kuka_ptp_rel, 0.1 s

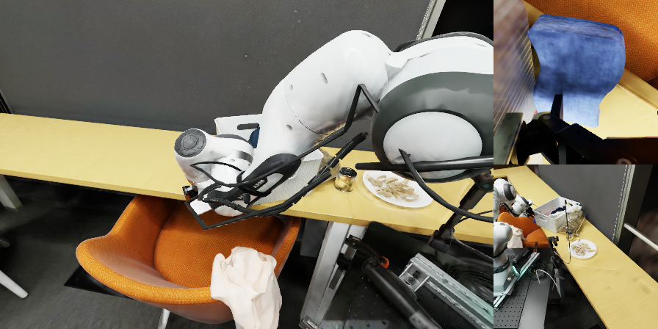R joints 12 63 -12 -75 -37 151 62, 800 -11 16, 35 -40 -85, 44 87 -23, 87. Camera 309 389 548, 53 -64 -55, -76 -65 3

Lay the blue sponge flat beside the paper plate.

PTP_REL {A1 -0.45, A2 1.03, A3 0.52, A4 1.46, A5 0.43, A6 -0.18, A7 -0.54}
GRIP(88.0)
